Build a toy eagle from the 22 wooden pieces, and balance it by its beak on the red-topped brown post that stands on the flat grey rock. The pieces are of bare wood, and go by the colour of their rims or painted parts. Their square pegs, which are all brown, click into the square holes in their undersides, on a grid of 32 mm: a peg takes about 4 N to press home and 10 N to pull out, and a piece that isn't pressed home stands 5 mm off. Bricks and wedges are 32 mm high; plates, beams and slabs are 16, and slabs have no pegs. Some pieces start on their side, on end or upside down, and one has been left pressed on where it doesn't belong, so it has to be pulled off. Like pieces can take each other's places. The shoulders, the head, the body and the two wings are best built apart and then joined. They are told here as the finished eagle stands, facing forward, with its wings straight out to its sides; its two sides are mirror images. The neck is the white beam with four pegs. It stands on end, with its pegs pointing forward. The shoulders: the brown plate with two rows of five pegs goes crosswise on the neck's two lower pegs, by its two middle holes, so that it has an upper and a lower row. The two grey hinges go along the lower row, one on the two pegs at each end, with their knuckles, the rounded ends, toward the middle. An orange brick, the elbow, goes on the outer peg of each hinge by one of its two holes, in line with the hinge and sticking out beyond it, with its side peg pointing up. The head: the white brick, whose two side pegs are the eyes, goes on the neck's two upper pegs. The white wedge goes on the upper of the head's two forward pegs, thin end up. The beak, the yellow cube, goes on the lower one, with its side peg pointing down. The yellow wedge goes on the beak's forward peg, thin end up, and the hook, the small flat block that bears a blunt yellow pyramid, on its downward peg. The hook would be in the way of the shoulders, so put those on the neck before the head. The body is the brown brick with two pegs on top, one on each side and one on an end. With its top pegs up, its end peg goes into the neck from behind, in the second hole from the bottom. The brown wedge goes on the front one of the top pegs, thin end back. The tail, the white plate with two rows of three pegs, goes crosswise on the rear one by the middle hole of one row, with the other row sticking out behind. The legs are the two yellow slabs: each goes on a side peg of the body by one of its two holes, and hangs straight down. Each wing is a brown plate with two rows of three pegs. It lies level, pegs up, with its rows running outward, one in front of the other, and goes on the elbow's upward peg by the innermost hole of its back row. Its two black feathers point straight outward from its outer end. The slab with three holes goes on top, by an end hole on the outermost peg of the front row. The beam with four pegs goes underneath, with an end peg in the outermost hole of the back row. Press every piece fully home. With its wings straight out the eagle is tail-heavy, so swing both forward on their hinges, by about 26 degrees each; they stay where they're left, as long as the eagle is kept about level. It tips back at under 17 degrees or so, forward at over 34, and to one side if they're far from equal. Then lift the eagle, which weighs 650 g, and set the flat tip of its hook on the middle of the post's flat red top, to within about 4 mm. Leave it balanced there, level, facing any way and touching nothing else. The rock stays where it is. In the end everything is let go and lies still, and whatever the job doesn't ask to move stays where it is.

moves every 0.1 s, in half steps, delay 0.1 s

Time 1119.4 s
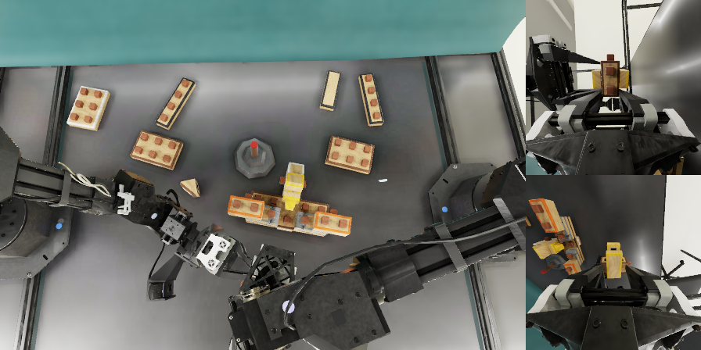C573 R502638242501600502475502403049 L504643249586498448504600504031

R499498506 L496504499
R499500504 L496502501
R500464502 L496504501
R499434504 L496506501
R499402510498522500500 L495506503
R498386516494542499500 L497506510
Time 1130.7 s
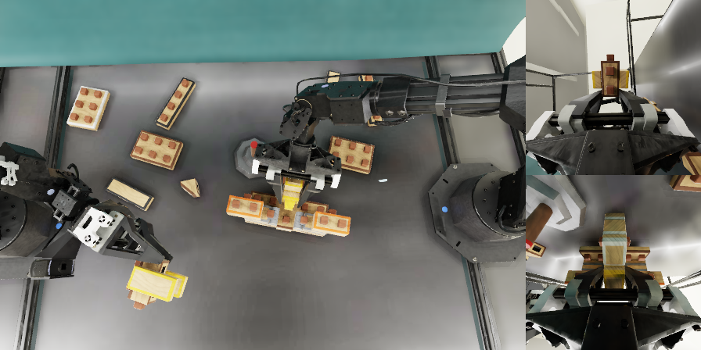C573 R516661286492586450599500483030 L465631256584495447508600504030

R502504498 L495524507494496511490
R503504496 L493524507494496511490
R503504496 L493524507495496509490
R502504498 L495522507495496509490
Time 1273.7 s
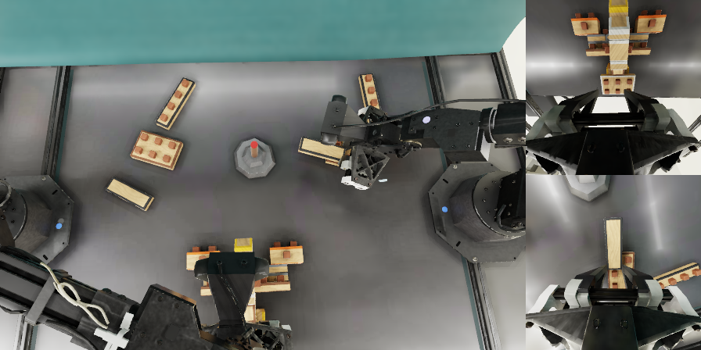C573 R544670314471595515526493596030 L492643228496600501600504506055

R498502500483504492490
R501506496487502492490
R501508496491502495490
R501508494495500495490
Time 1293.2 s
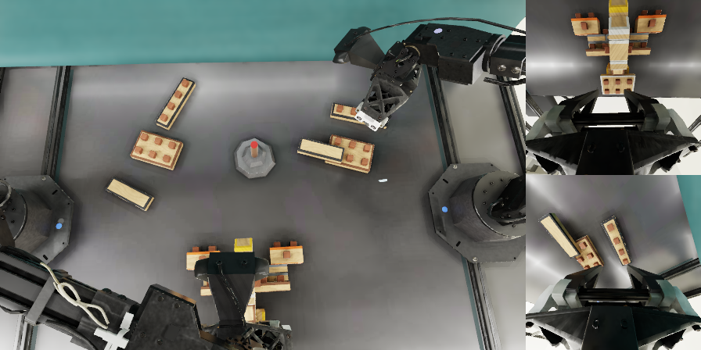C573 R560659332501600499565500576055 L492643228496600501600504506055

R453476463502578502500
R455476464502578502500
R457476462502578502500
R457476458502580502500
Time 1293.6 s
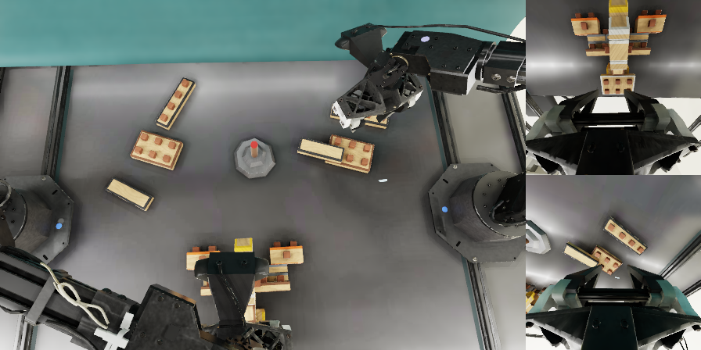C573 R552656325501600499596499527056 L492643228496600501600504506055

R459482458500574500500
R459482460502570502500
R471508474502550500500
R484534488500532500500
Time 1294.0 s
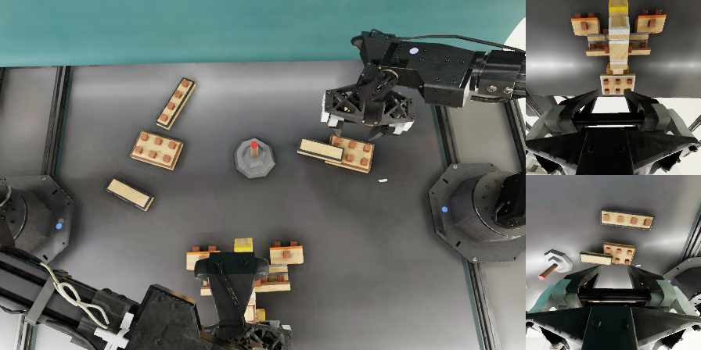C573 R547654319501600499599499486056 L492643228496600501600504506055

R495544503500514500500
R505548507
R509544507
R509534507
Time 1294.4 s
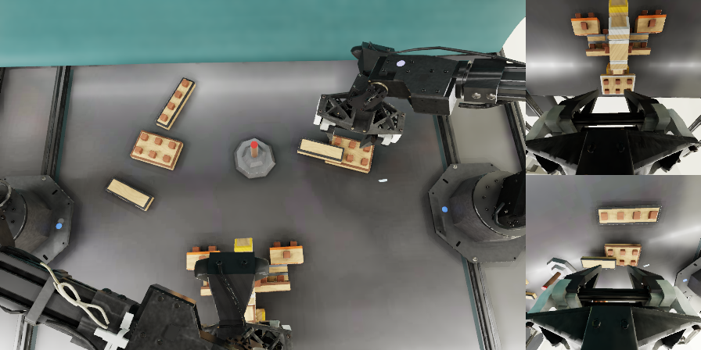C573 R545661319500600500597500477056 L492643228496600501600504506055

R509528505
R507518505
R510514501
R508508499
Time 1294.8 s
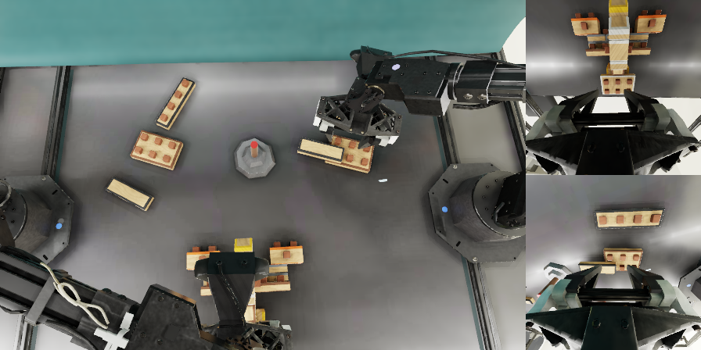C573 R545664320499600500597500476056 L492643228496600501600504506055

R508506501
R506504501
R506506501
R506506497
R506504497
R504504501
R506504501
R506506499
R504504499
R506506499
R504504501
R506504499
R506504501
R506504499
R506504499
R506504501
R506506501
R506504499
R506502501
R506504499
R506504499
R506504499
R504504501
R508516503
R515530506499502496500
R515532506
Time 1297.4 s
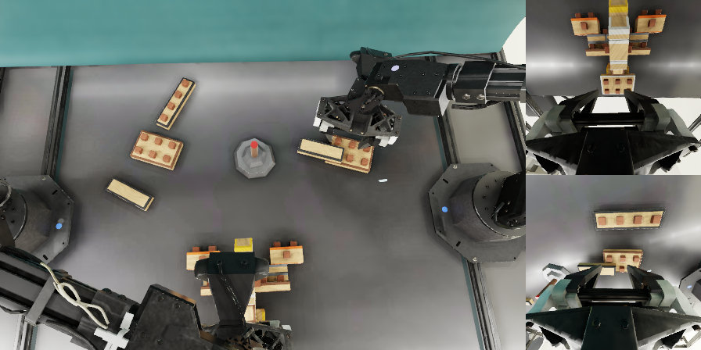C573 R546666320500600500597500476056 L492643228496600501600503506055

R512530504
R510524501
R508520499
R508514501
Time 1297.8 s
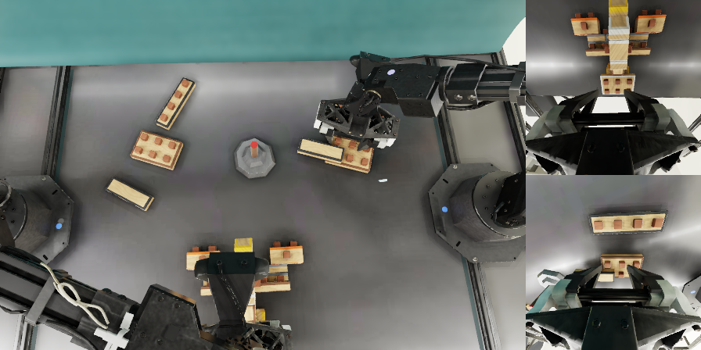C573 R547670321500600500597500475056 L492643228496600501600503506055

R508512499
R506508499
R508508499
R508506497
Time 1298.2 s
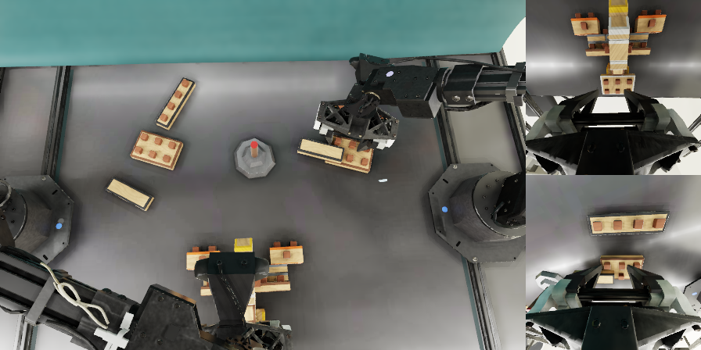C573 R547671321500600499597500475056 L492643228496600501600503506055

R508504501
R506506499
R508504501
R506504499
R508504499
R508504499
R508504499
R508504499
R508504499
R506504499
R506504501
R506504499
R508504499
R508504499
R508504499
R506504499
R510504499
R508504499
R506504499
R506506499
R508504499
R506504499
R508506501
R510508499
R510506499500500498460
R508506501500502498460
R506504501500502498460
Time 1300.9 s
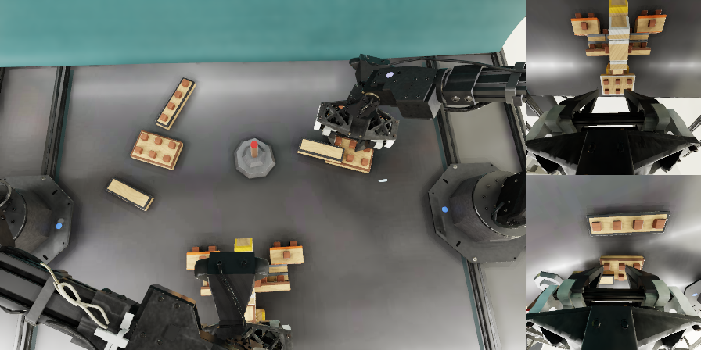C573 R547671321500600500597500475045 L492643228496600501600504506055

R508504501500500498460
R508506501500502498460
R506504501
R508504501
R508506499
R508504499
R508506499
R508506499
R508504501
R508504501
R508506499
R508506499
R508506501
R506504501
R508504499
R506506501
R508506501
R506504499
R508506501
R506506501
R508506499
R506504501
R508506499
R508504501
R508506499
R506504501
R506504501
R508506501
R506504499
R508506501
R508506499
R506478503499492496490
R506452503499482496490
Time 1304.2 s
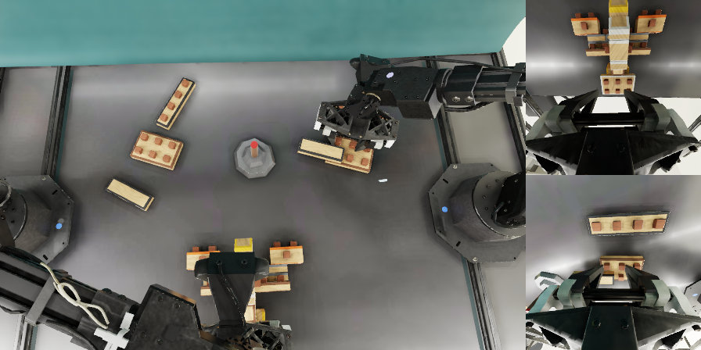C573 R548671321501600499597499476045 L492643228496600501600504506055

R498440512501456496490
R489440519502436498490
R485454520502424498490
R485464520502422498490
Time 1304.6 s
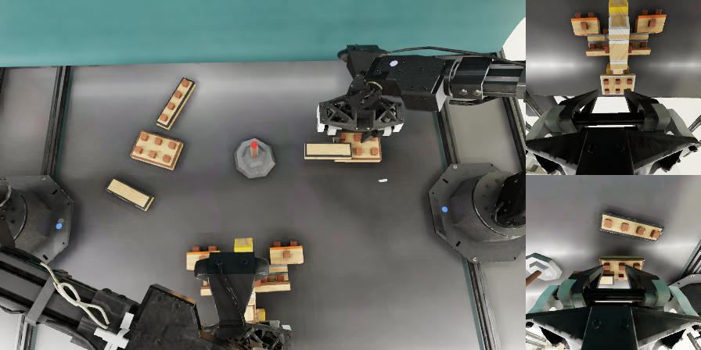C573 R548663322505600499599496513045 L492643228496600501600504506055

R485470520503422496490
R483474520503422496490
R483478520501420496490
R485482518499420494490
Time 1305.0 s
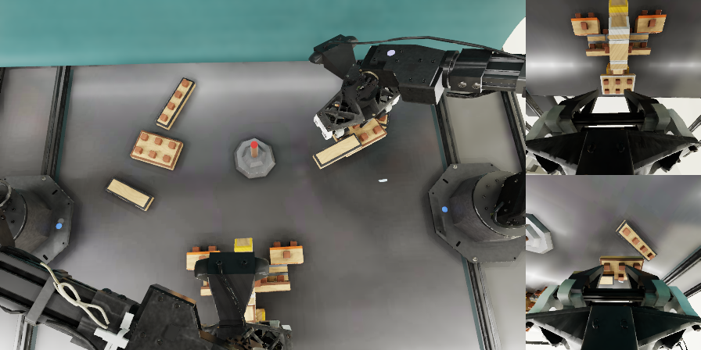C573 R546660326506600502580494559045 L492643228496600501600504506055

R483480518499420494490
R481478520499422494490
R481478518497422494490
R481478518497422494490
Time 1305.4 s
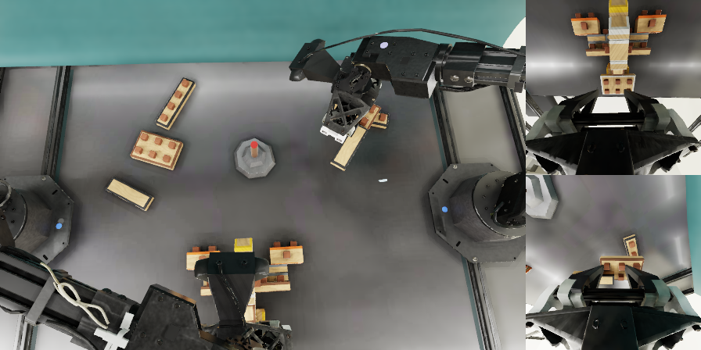C573 R545658329509600503546493588045 L492643228496600501600504506055

R482480516497420492490
R482478516497420492490
R480478513495420491490
R480476513495422491490
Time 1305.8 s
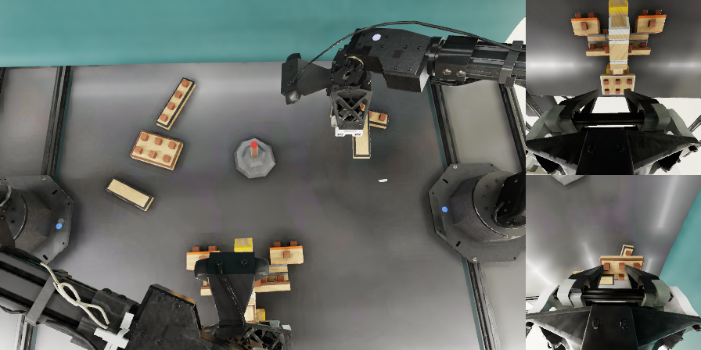C573 R543655332512599505497495600045 L492643228496600501600504506055

R480480511493422491490
R480478513493420491490
R480480511493422489490
R480478511493422489490
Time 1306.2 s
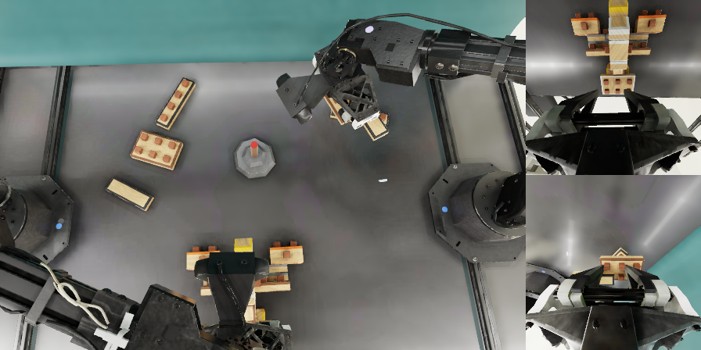C573 R541653335515599507448501586045 L492643228496600501600504506055

R482478512491422489490
R483480510491422489490
R483482508491424489490
R483484510491430489490
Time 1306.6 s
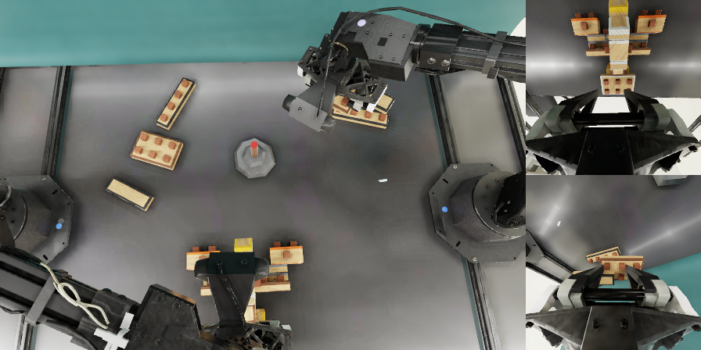C573 R539651337518598510411512545045 L492643228496600501600504506055

R487508508493450491490
R493532509497468495490
R499544510498486498490
R507542509
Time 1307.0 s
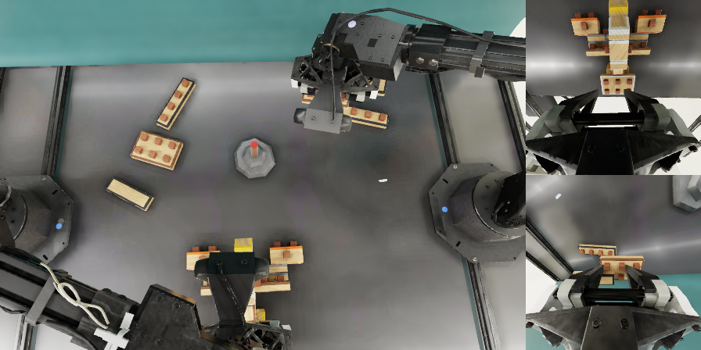C573 R537655339519598511404516522045 L492643228496600501600504506055

R509536507
R511528508
R507520507
R506514503
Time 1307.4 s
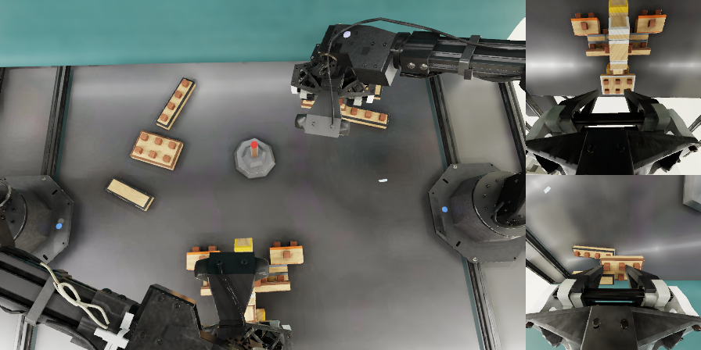C573 R538660341519597511404516522045 L492643228496600501600504506055

R506508501
hold
R504500499
hold
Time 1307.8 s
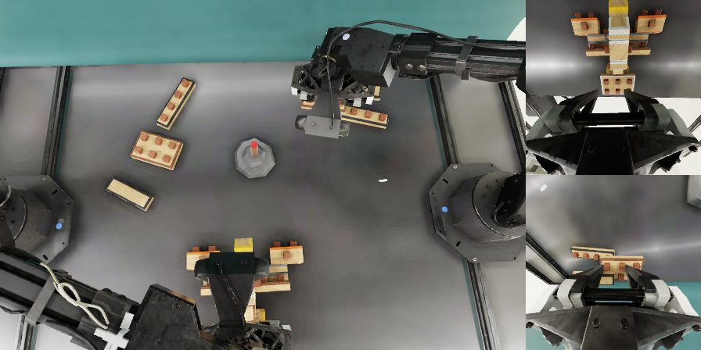C573 R538661341519597511404516521045 L492643228496600501600504506055

hold
R504500499
R504498501
hold
R504500499
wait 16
R500504502
R501510506
R499510508
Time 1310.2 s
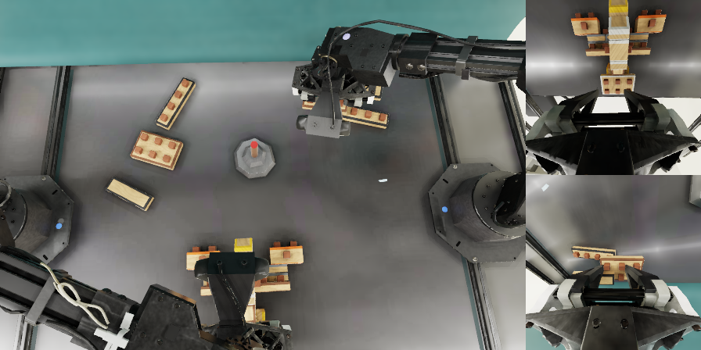C573 R539662341520597511404517521045 L492643228496600501600504506055

R503512508
R501514504
R503512505
R500512502
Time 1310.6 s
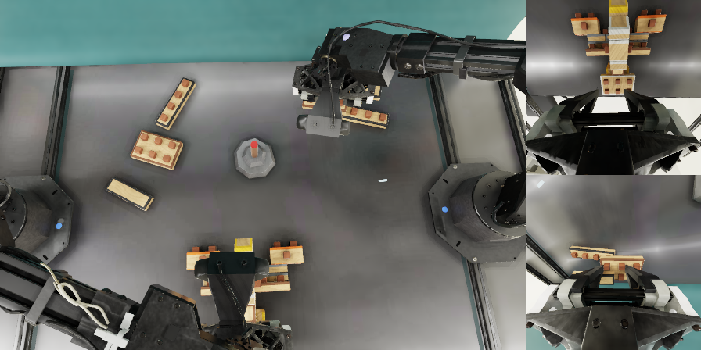C573 R539663342519597511404517521045 L492643228496600501600503506055

R499510504
R502510502
R500510500
R504512501
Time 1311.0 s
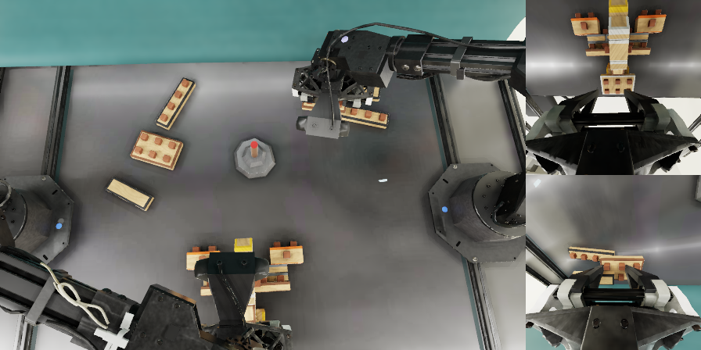C573 R539665342519597511404517521045 L492643228496600501600503506055

R500510502
R500510500
R502508502
R500508500
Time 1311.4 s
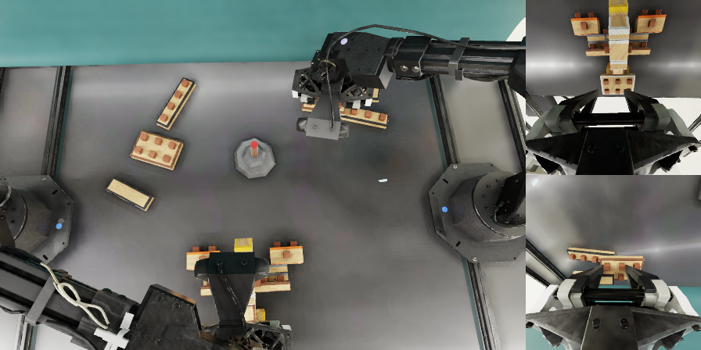C573 R539666342519597511404517521045 L492643228496600501600503506055

R500500500
R500500500
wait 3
R501502506
R501508510500500502490
R502508514
R504508517
R506504515
R508500515
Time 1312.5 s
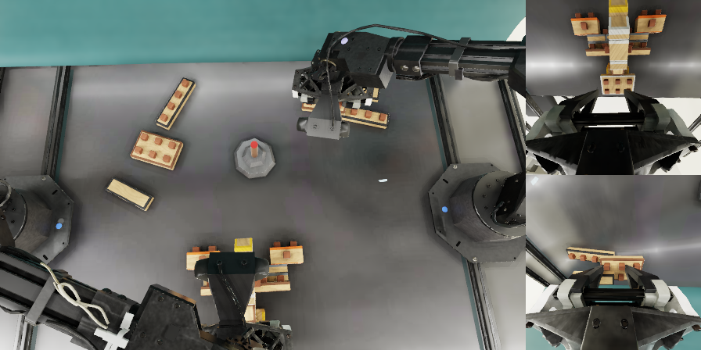C573 R539666342519598511403517520045 L492643228496600501600503506055

R512498514
R515498512500504498490
R513500506
R514498504
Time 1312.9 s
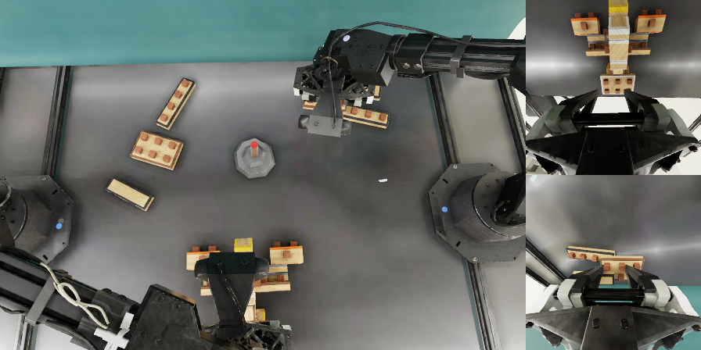C573 R540666343519597511404517521045 L492643228496600501600503506055

R510498503500500502490
R506502503
R500502502497500510490
R504502503492502511490
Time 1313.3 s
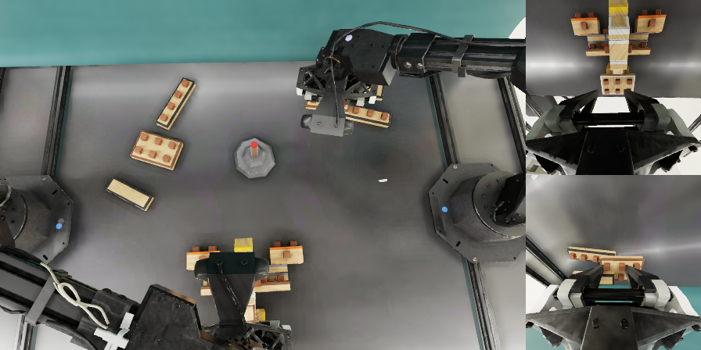C573 R541666343519598510404516521045 L492643228496600501600503506055

R504500503492502515490
R502498502492502517490
R504498503490502517490
R504500503489504519490
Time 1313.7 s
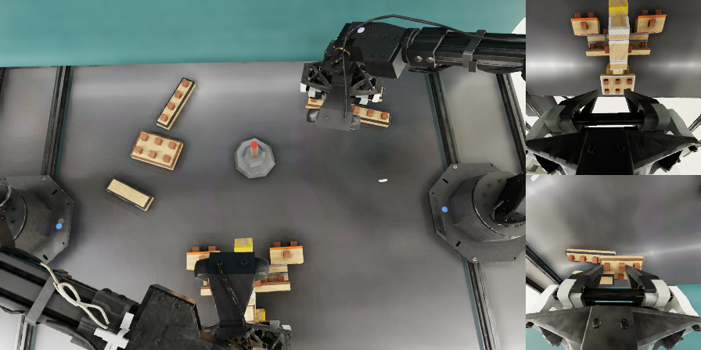C573 R542666344511599505403510520045 L492643228496600501600503506055

R502498502492502517490
R502498500492502517490
R500498500494502513490
R498498500494502511490
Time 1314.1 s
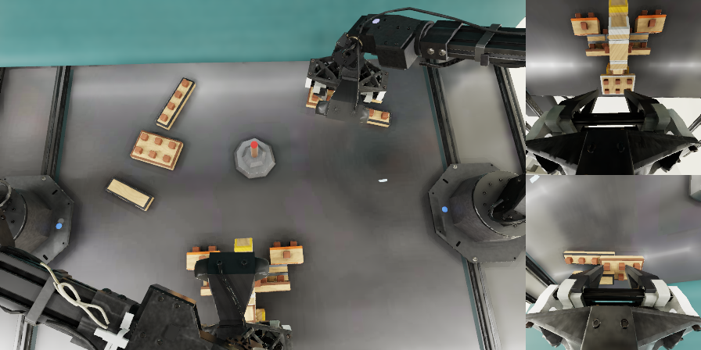C573 R542666344501600499402502521045 L492643228496600501600503506055

R496498497497500506490
R492498497
R495500495
R492498497
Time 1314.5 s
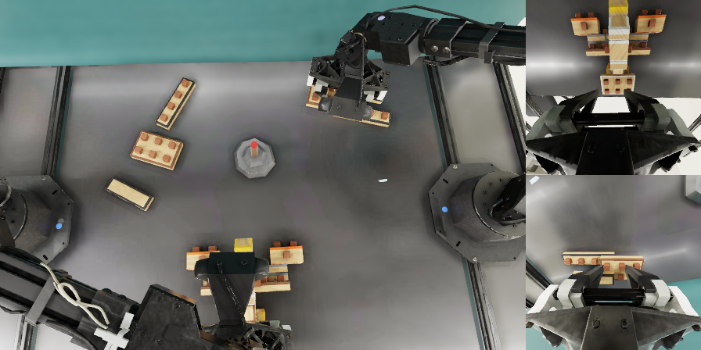C573 R542666344500600498402500521045 L492643228496600501600504506055

R494498497
R494498497
R500500500500500500490
R500500500
hold
hold
hold
hold
hold
hold
R496498501
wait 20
R500504500
R500506500
R502510500
R505516497
R509520495499500496490
R511522491499500494490
R511520493495500493490
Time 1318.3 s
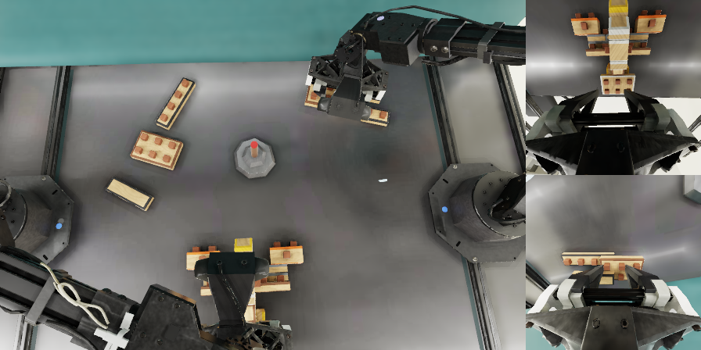C573 R542667345499600498402499521045 L492643228496600501600504506055

R511516493489500494490
R511516493493500491490
R511520491498502488490
R512520489503502492490
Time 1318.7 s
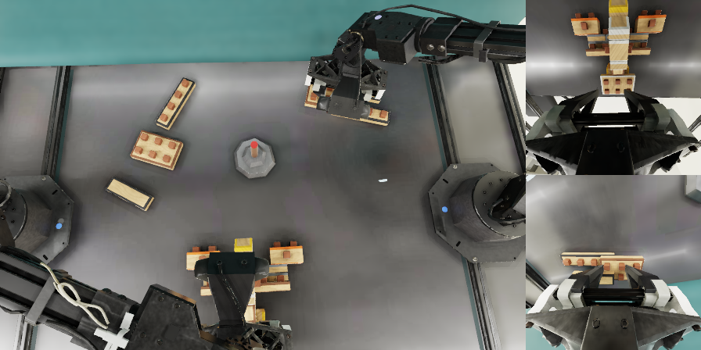C573 R541667345501600497402501520045 L492643228496600501600504506055

R516522488507500495490
R518524488500500500490
R517522490493500505490
R519526491488502498490
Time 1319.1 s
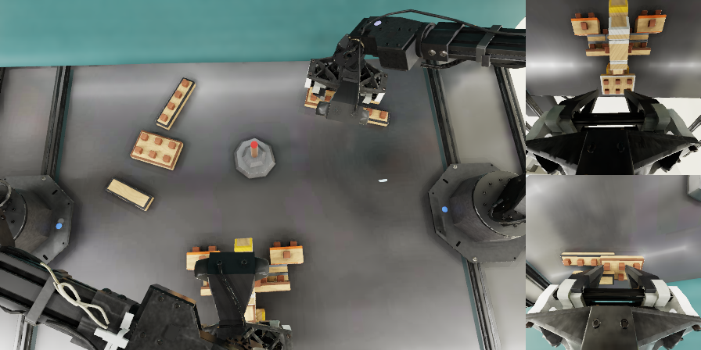C573 R542667344499600501402499520045 L492643228496600501600504506055

R515526490487502492490
R516530486489502488490
R518532484494500487490
R500500500500500500490
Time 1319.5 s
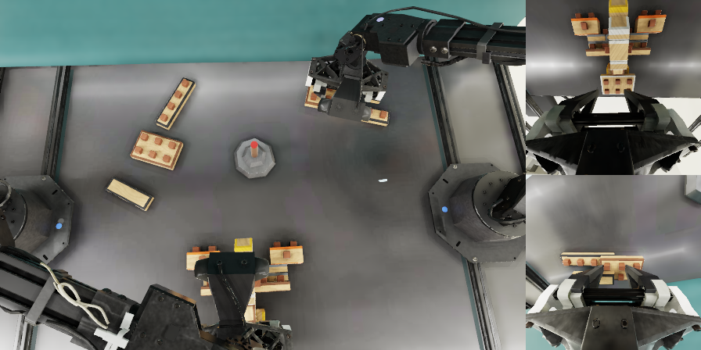C573 R542667345499600499402499520045 L492643228496600501600504506055

R500500500
hold
R501502496
R494478487 L483490506
R487454478500498498490 L464478509
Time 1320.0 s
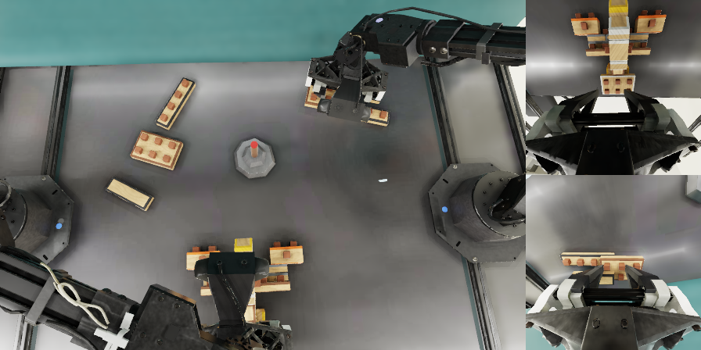C573 R542667344499600498402500520045 L492643229496600502600504506055

R462436438502494498490 L431462519
R439430403506490501490 L408452524
R430444373508486501490 L404460523
R437456366508488501490 L410472522
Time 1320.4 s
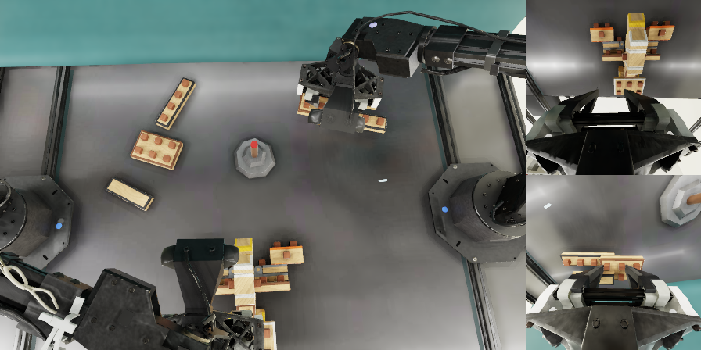C573 R535659333501600499402501517045 L481637233496600502600504506055

R450466364508488501490 L446500515
R458468365510488503490 L477520509
R469470358509486505490 L497532506
R477472356509486505490 L503534506
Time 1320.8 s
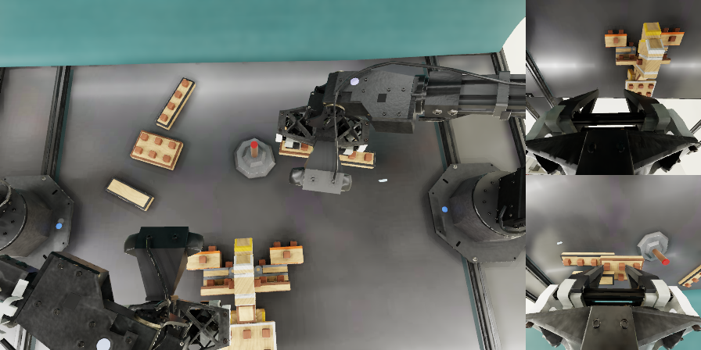C573 R526654308500600504401499510045 L473637235497600501600503506055

R491472356507488507490 L505532507
R504474355507488507490 L503532506
R517476357505488507490 L503528508
R530480357505486507490 L501524508
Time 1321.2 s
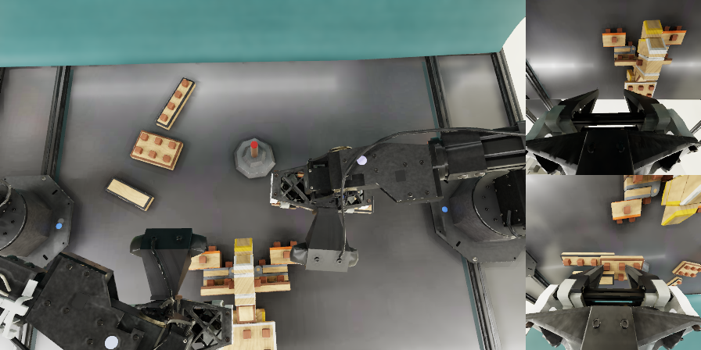C573 R523649279494599508400494502045 L474640235498600501600502506055

R536482368505488509490 L499518508
R541488376503488508490 L499516508
R533516422503492505490 L499514508
R521540465 L497514506
